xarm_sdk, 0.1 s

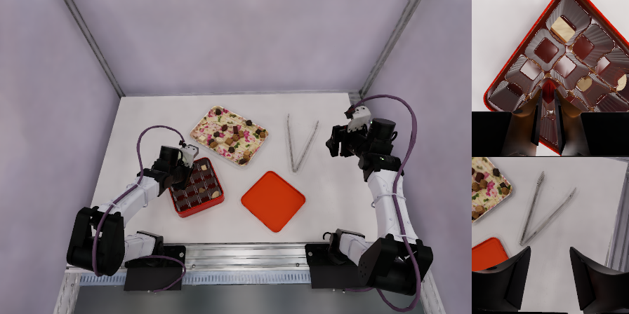R 331 -314 219, 83 23 -51, 26 -97 0, 61. L 267 219 59, 51 -26 -82, -46 -89 -1, 20. Camera -158 17 966, 50 1 -87, -1 -100 -2
right.set_servo_cartesian([330.5, -314.1, 219.1, -179.5, -59.2, 14.7])
right.set_gripper_position(539)
left.set_servo_cartesian([267.5, 219.0, 59.2, -179.5, -34.6, -27.7])
left.set_gripper_position(175)

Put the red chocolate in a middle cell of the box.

right.set_servo_cartesian([330.5, -314.1, 219.1, -179.7, -59.3, 14.8])
right.set_gripper_position(530)
left.set_servo_cartesian([267.4, 218.2, 57.8, -180.3, -34.2, -27.3])
left.set_gripper_position(79)
